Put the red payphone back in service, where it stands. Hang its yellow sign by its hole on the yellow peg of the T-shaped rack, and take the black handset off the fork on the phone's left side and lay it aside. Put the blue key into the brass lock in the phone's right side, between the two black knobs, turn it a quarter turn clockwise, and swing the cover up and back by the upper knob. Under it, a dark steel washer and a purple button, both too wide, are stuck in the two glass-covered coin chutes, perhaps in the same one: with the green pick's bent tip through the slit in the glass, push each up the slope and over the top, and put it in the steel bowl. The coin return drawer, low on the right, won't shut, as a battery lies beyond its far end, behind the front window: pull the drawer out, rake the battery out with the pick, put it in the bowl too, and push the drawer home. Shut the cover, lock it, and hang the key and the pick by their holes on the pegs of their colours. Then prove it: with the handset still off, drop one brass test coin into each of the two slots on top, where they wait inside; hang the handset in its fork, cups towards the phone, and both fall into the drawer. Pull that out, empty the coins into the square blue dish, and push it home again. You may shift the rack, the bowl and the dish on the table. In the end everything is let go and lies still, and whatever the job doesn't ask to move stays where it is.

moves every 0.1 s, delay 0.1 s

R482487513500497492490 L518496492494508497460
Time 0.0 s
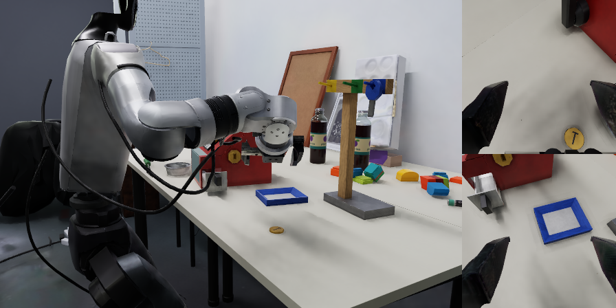C511 R516542429501560580600505495082e472516372 L471546531583555494481518403082e397523503

R464474525500494485490 L537492484489516494460
R452464538501491479494 L547492480485521493475
R452462542501491477500 L545496478484521494494
R454470548500491476500 L537499481485519496500
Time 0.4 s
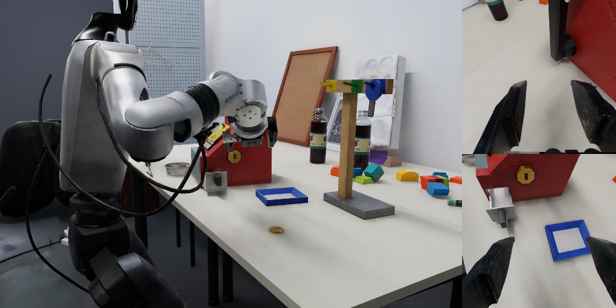C511 R507536436506560580599490500073e469516370 L483542527586546476468511406043e406524507

R456478551500491475500 L530501482487516497500
R462494557498490476500 L516503490493509499500
R463509559497490481500 L505504495497504500500
R468521554497491487500 L500502498
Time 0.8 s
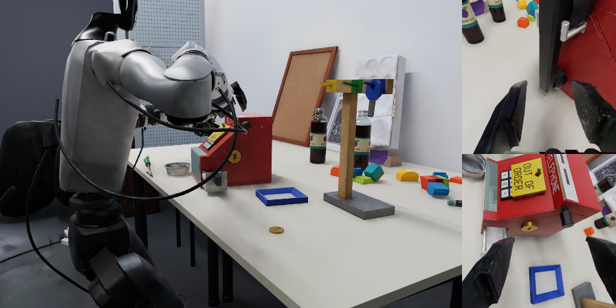C511 R495520460520551584584447512073e483503377 L495541521581535454451498413043e421523510

R475536541492494489500 L502500498
R495527519493499491500 L502500498
R507512506496502493500 L502499498
R509505499498503497500 L502498498
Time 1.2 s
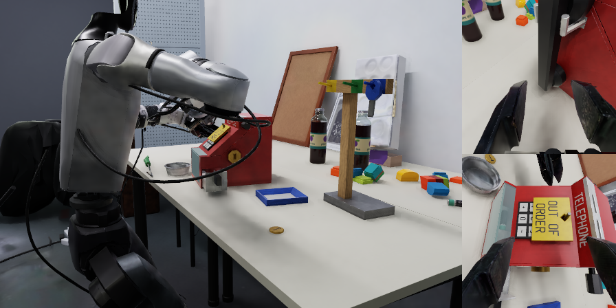C511 R485527474518552584576439522073e495503397 L495542521581535453451498413043e421523510

R505500501 L501498499
R503499501
R502499501
R502499501
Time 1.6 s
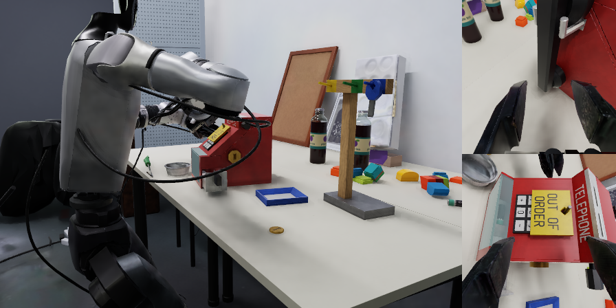C511 R487528474520553583575438522073e495503397 L495541521581535453450498413043e421523510

R501499501
hold
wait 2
R503504509 L509502495500501499500
R505507515500501499500 L515504492
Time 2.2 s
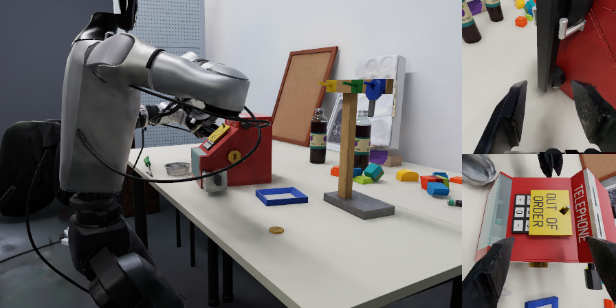C511 R487528475520553583575437521073e496504398 L496541520581535452450498414043e421523510

R506508515 L515506492500501499500
R506507512 L511507494
R505506510 L511506495501501500500
R503505510 L510505495
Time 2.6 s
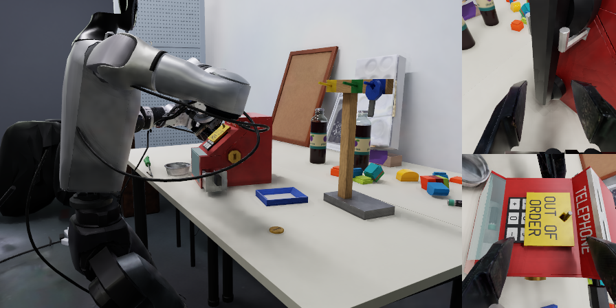C511 R489531480522553582575437521073e496505402 L500542517580534450448499415043e425524509

R503504507 L508505496
R502503507 L506505497
R501503507 L507504497
R501503508 L507504496
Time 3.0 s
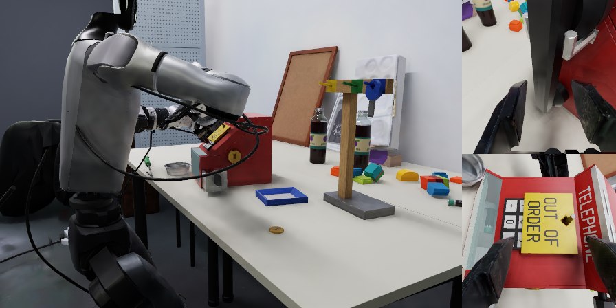C511 R490533482522553582575437521073e496506404 L503543516580534450447499415043e428524508

R501503507 L507504496
R500502504 L504503497
R500500502 L502501499
Re501495501
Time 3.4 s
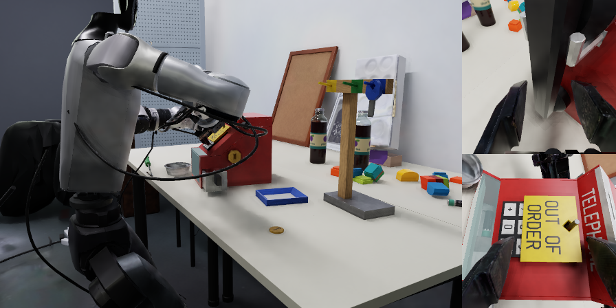C511 R490534484522553582575437521073e496506406 L505544515580534450447499415043e429524508

hold
hold
hold
hold
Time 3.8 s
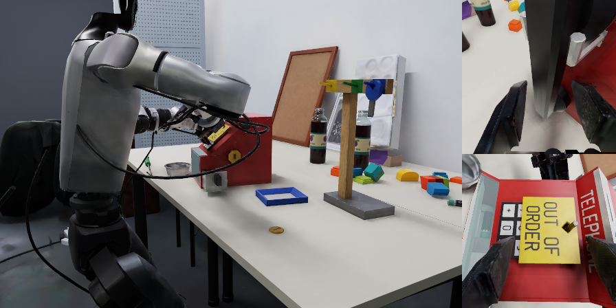C511 R490533484522552582574436521073e496505406 L505544515580534450447499415043e429524508

hold
hold
hold
R500500500500501500460 L501500500500500499460
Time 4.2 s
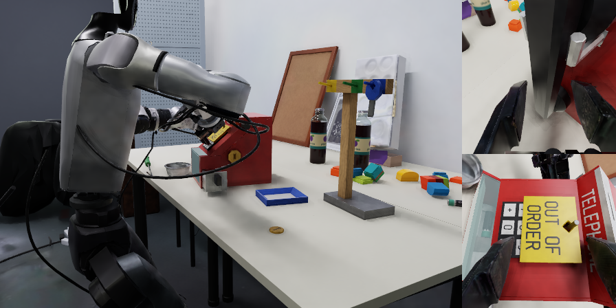C511 R490534484521553582575437521073e496505406 L505544514580534450447499415043e429525508

R500500500500501500460 L500501500500500499460
R500500500500500500460 L500501500499500500472
R500500500500500500460 L499501499499501500477
R500500500500500500460 L499501499499501500477
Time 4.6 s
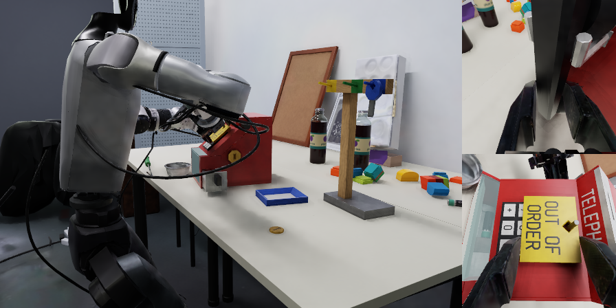C511 R490534484522552582575437520057e496505406 L505544515581534451448500415024e429525508

R500500500500500500460 L499500499500500500477
hold
hold
R495490499
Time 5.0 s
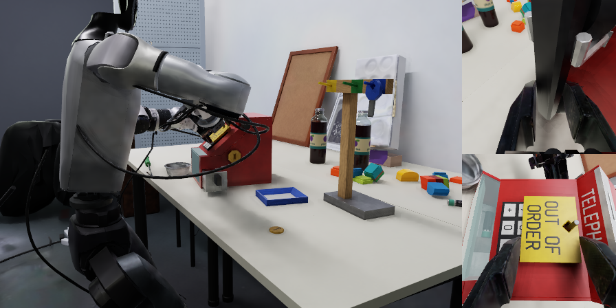C511 R490534484522553582575437521057e496505406 L505544515581534451448500414024e429525508

R490481498
R494471491 L500487499
R502467484 L500473499
R519465473 L498472510
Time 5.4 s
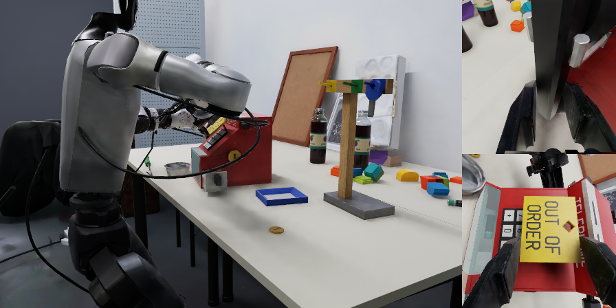C511 R489527482522553582575437520057e496503405 L505543515580535451448499414024e429524508

R530465467 L495477520
R538467464503498497490 L493486532
R538470466506496494490 L491493540
R540473465508493484490 L492503542512497503490
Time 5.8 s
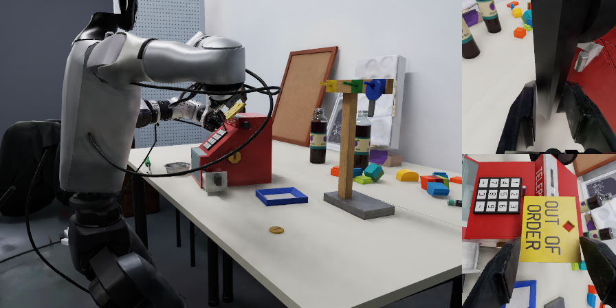C511 R499518470524554580575437520057e494493389 L504537519579534449446499416024e430520511

R543472465510492475490 L493511542523495508490
R543471464512491470490 L493517540533495513490
R543470464512491469490 L496517538537495514490
R545473462512491469490 L497515539540495514490
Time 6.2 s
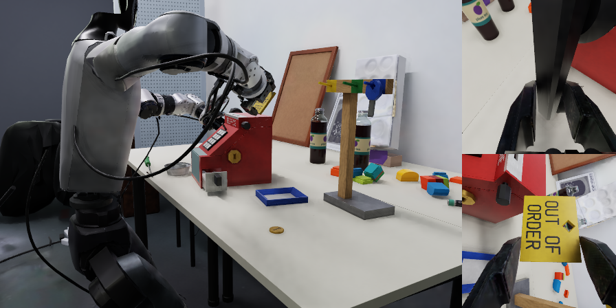C511 R518511453532539586555418516057e480487372 L501541533575554462447515416024e433514514

R546479459511493469490 L498513539541495514490
R542489460510495472490 L498511540541495513490
R537496462508496476490 L498510541541495513490
R523498475504498486490 L498509541542495513490
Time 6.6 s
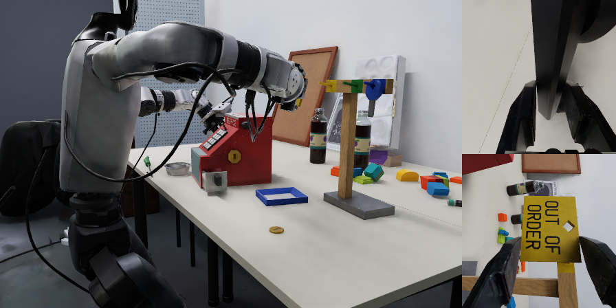C511 R534507441534515593522403507057e480490372 L499548545564577496445542428024e432512515

R511496485502500494490 L498508542542495513490
R502493494 L498506540540495512490
R501492497 L499505537537496511490
R502493498 L498504534532496509490
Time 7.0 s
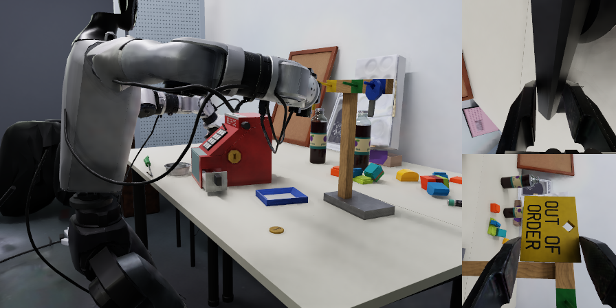C511 R537508436534511593514401507057e483495374 L498554556550580534437561451024e434513514

R502493498 L497503531528496508490
R502494498 L497509522519497505490
R501494499 L498514515511498502490
R501495499 L498508511506499500490
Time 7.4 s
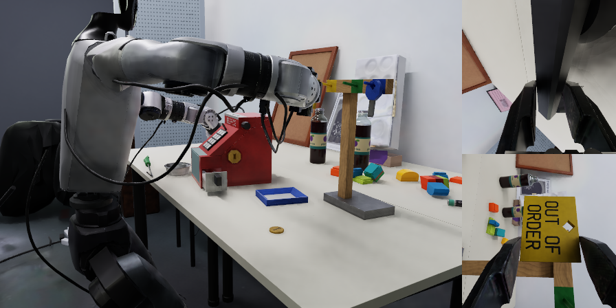C511 R537507436534510593514401506057e483494374 L498559563542573554433565465024e439515511

R500497500 L496504507503499501490
L495503504
L495502503
L495503503
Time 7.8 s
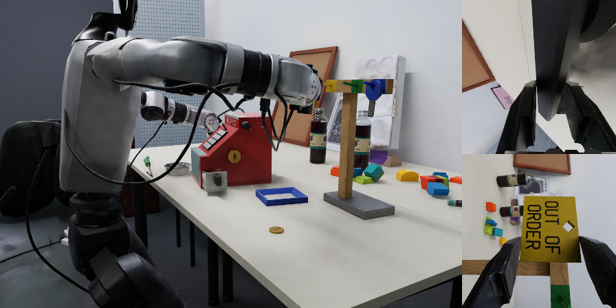C511 R538506435535509593513401505057e483494374 L499560565544569557434568468024e441515510

L495502503
L496502503
L496502503
L496502502
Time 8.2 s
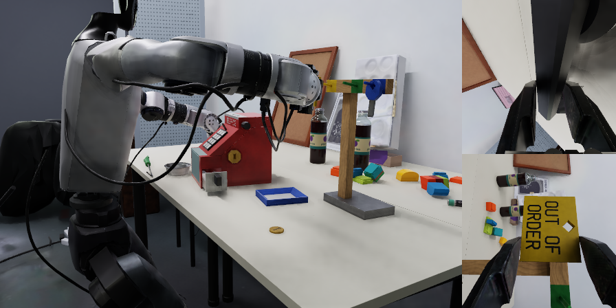C511 R538506435535509593513401505057e483494374 L499560565544568558434569469024e441515510

L498501501
L498501501
L497501501
R507500501499500499490 L499501500500500500525
R513499501498501499490 L499501500500500500525
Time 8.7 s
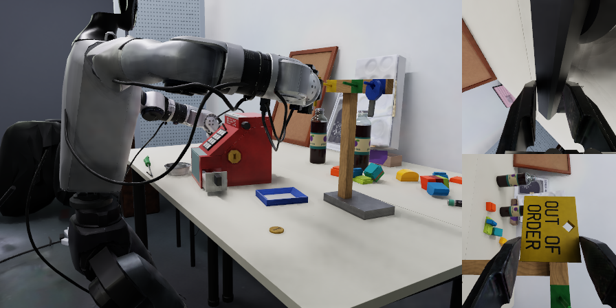C511 R538506436535509593513401505057e483494374 L499560565543569558434568469026e441515510

R511502500 L499500501500500499519
R504506499 L503497500
R500507501 L496484490
R499505502 L490471481
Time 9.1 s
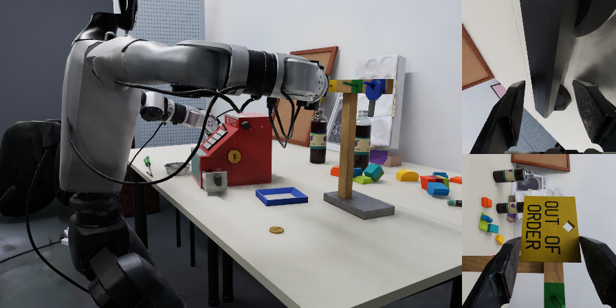C511 R541504436536509593512401505057e485495376 L496561566541569559433567468047e439515510

R499505502 L489459472497501496500
R499505501 L494451468494501492500
R499503501 L480455468484496489500
L467463467475492487500
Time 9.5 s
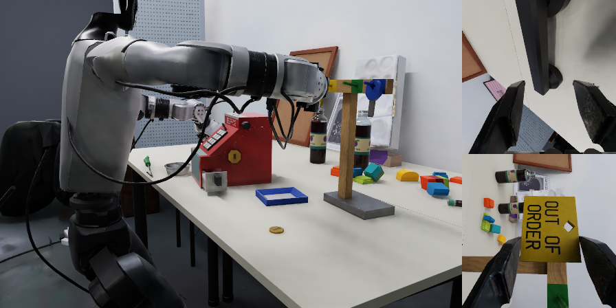C511 R541505436536510593512401506057e485495376 L486553558536575555431561462047e424515515

L461465467470490485500
L461463467469490484500
L462460469469490483500
L464458472470490483500
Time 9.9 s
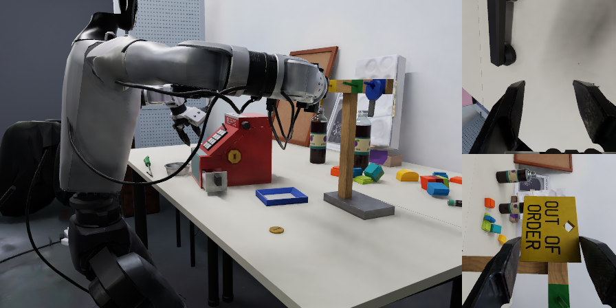C511 R541506436536510593512401506057e485495376 L466547547534589529443544430047e407510515

L468458476471489483500
L471457480473489483500
L478464485475490486500
L483469490479491488500e486489495
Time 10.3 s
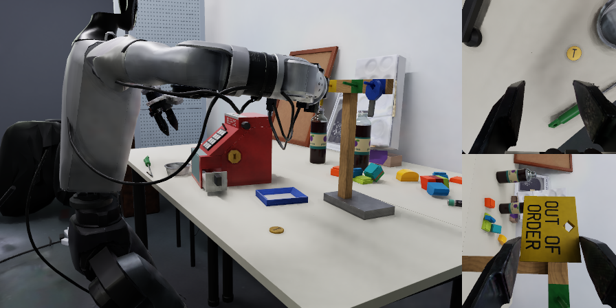C511 R541506436536510593512401506057e485495376 L451538537543590498460517410047e395508511

L493476497483492490500e493484500
L502479500485493491500
L507483503492496493500
L505489504497498496500
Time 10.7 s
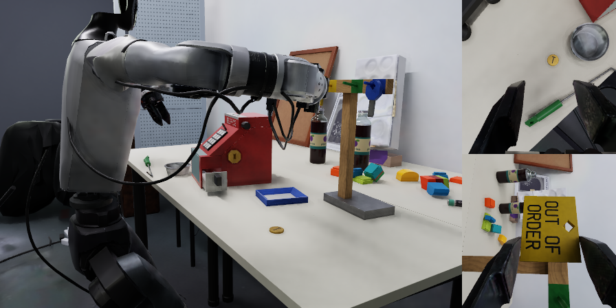C511 R541506436536510593512401506057e485495376 L447532535550585483470499405047e392505510

L503494503
L503494503502500497500
L503494503503500497500
L503493503503500497500
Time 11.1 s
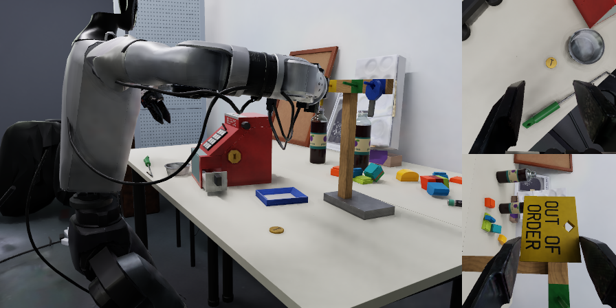C511 R541506436536510593512401506057e485495376 L448531535552583481472495404047e393504511

L503495502503500498500
L502497501
hold
hold
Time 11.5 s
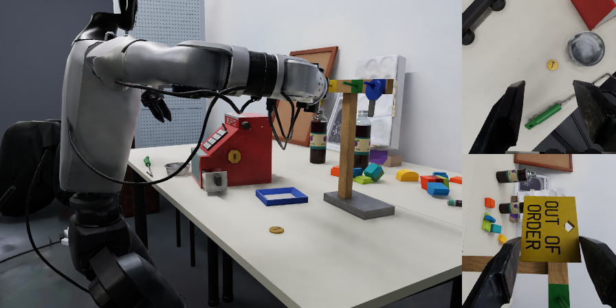C511 R541506436536510593512401506057e485495376 L448530535553582482471497404047e393504511

hold
hold
R502501500
R504502501
R504502501
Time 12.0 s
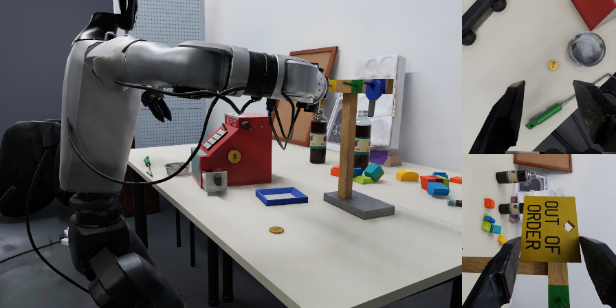C511 R541505436535510593512401506057e485496376 L449530536554582482471498404047e393504511

R502502500
R502502500
R504502502
R506502503
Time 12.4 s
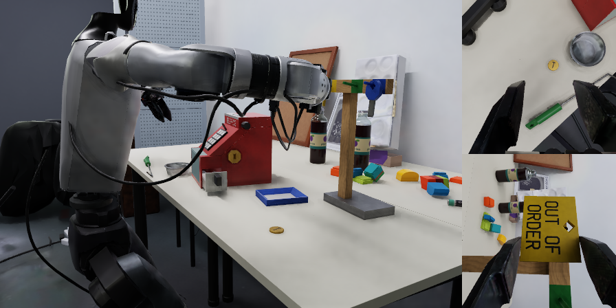C511 R542506436536510593512401506057e486496377 L449530536554582482471498404047e393504511

R507503502
R505502501
R505502501
R505503502
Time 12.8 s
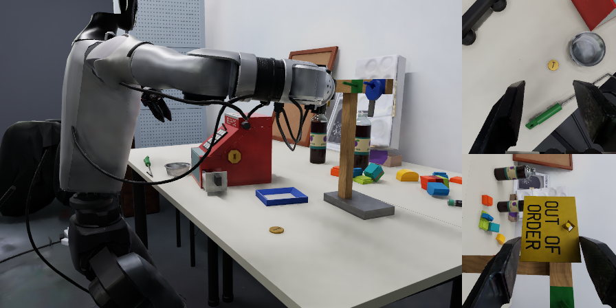C511 R545506437536510593512401506057e488498380 L449530536554582482471498404047e393504511

R507503503
R506503502
R503503501
R501502500
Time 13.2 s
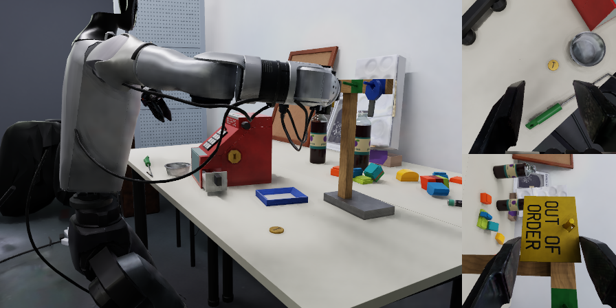C511 R547507438536510593512401506057e490498383 L449530536554582482471498404047e393504511

hold
hold
hold
hold
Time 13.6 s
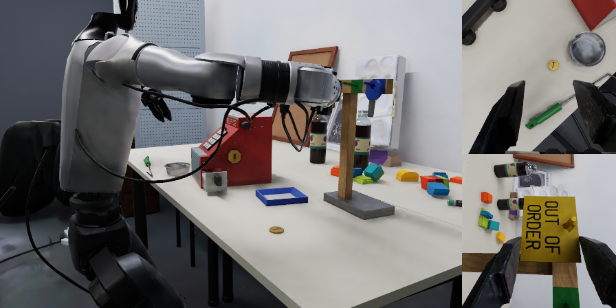C511 R548507438536511593512401506057e491498384 L449530536554582482471498404047e393504511

R499500501500499499518
R499501500500499499518
R499501500500499500514
hold
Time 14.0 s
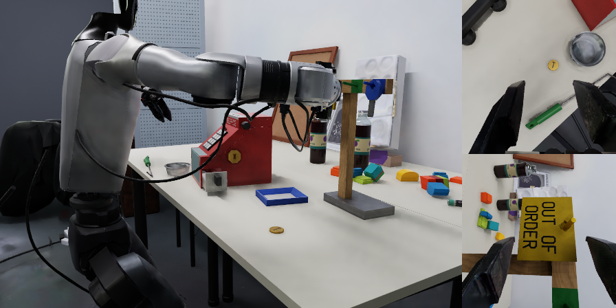C511 R548507438535510593512401506072e491498384 L449530536554582482471498404047e393504511

hold
hold
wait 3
R494498483
R487496466
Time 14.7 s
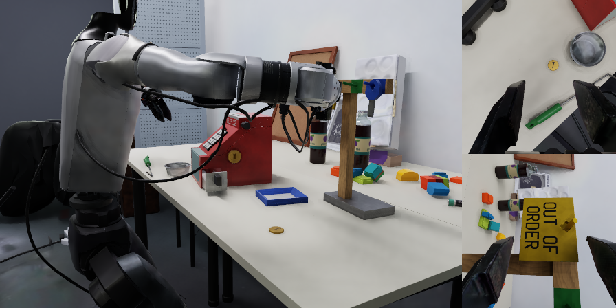C511 R547507438535511593512401507074e490498383 L449530536554582482471498404047e393504511

R488494463489500494500
R493491471479499488500
R497495477469498485500
R498501477465498485500
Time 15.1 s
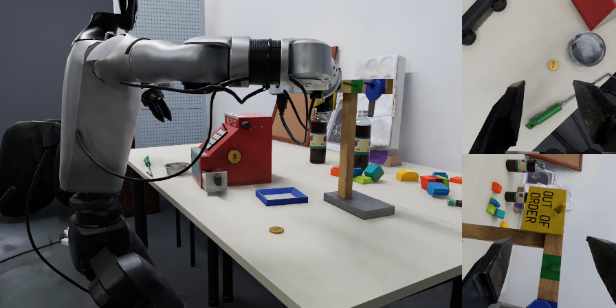C511 R544504427536521591503402522074e487492379 L449530536554582482471498404047e393504511

R501503474463499485500
R502504473463500485500
R504505473463500486500
R505505473462500486500
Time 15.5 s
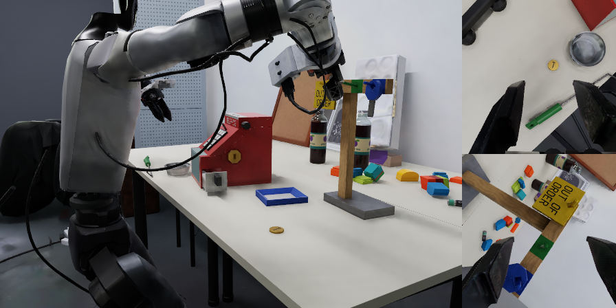C511 R544501421539546580485418555074e487485379 L449530536554582482471498404047e393504511

R508504475462500486500
R510506474462501486500
R516506476462501486500
R520504479462501485500
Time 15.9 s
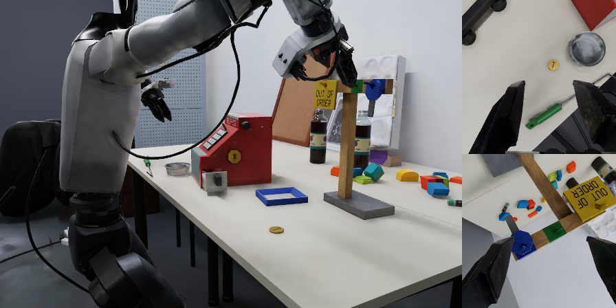C511 R546499413551568554469457584074e487478381 L449530536554582482471498404047e393504511

R527503484466501487500
R532503489471501488500
R524503490481502493500
R513504487489504497500
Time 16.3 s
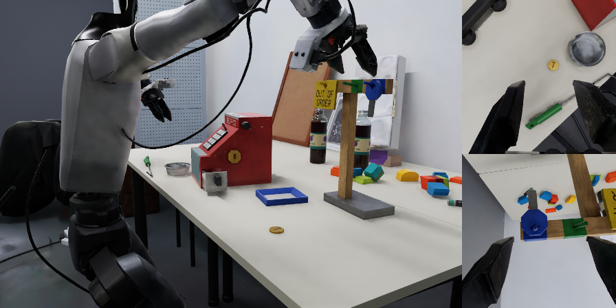C511 R554498412561574530462493592074e489474386 L449530536554582482471498404047e393504511

R505503491495503499500
R503502496497501499500
R503502497
R502502497
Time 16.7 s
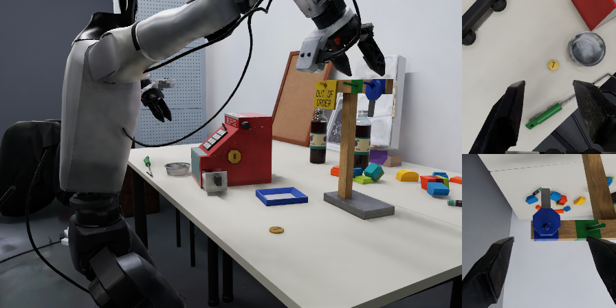C511 R556498410562574526464498593074e490474388 L449530536554582482471498404047e393504511

R502502496
R501502498
R501501498
hold
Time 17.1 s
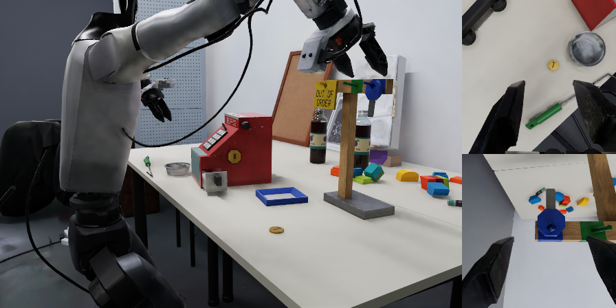C511 R557498409563574524464500593074e490474388 L449530536554582482471498404047e393504511

hold
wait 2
R504505503500501500472
R507510505500501500472
R507511506501501500485
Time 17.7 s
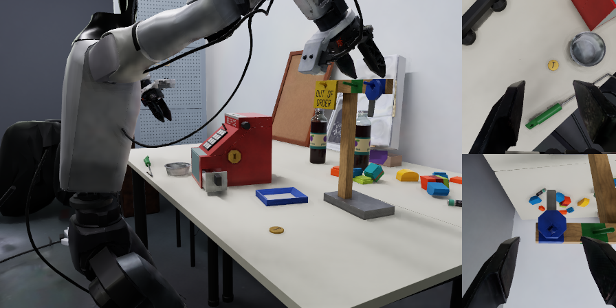C511 R557500409563575523465501594055e490474388 L449530536554582482471498404047e393504511

R506506507
R504503506
R504503505
R505504504e500496502
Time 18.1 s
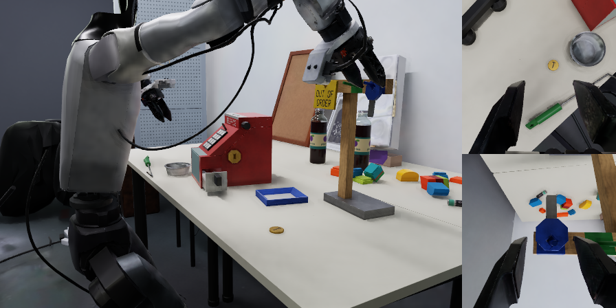C511 R559503410563575522465501594047e492476390 L449530536554582482471498404047e393504511

R505504505e500495503
R505506503
R503505502
R502501502
